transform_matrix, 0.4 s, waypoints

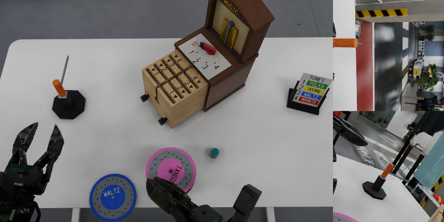R 291 30 181, 66 71 -24, 28 -53 -81, 21. L 432 300 170, 98 -10 -15, -10 -100 -1, 45. Camera 139 -4 858, 44 1 -90, 0 -100 -1
right matrix: 0.695 0.275 0.664 0.291 -0.470 -0.525 0.709 0.030 0.544 -0.805 -0.236 0.181; gripper: 0.021
left matrix: 0.146 -0.099 0.984 0.432 -0.023 -0.995 -0.097 0.300 0.989 -0.009 -0.147 0.170; gripper: 0.045

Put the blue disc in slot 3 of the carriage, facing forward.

right matrix: 0.684 0.071 0.726 0.219 -0.710 -0.164 0.685 0.067 0.168 -0.984 -0.062 0.082; gripper: 0.022
left gripper: 0.044
